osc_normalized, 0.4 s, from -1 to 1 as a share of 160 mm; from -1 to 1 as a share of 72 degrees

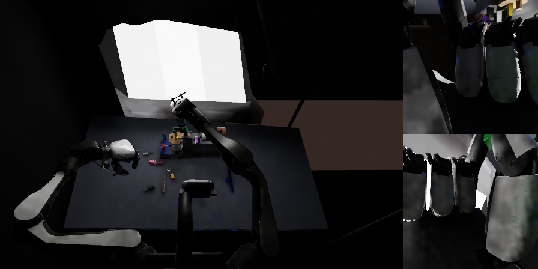R 570 70 208, -24 24 -94, -97 -10 22, 9, tips 30 90 67, 32 55 71, 19 75 5, 35 73 -7, 50 72 -24. L 345 287 175, -49 -51 -71, 72 -70 0, 23, tips 38 -102 66, 38 -54 68, 19 -76 8, 34 -73 -5, 46 -74 -24. Camera -130 -3 1137, 57 -1 -82, 0 -100 2

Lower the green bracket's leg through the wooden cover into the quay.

[0.002, 0.000, -0.062, 0.000, 0.000, 0.000, 1.00, 0.000, 0.000, 0.000, 0.000, 0.000, 0.000, 0.000, 0.000, 0.000, 0.000, 0.000, 0.000, 0.000, 0.000, 0.000, 0.000, 0.000, 0.000, 0.000, 0.000, 0.000, 0.40, 0.000, 0.000, 0.000, 0.000, 0.000, 0.000, 0.000, 0.000, 0.000, 0.000, 0.000, 0.000, 0.000, 0.000, 0.000]
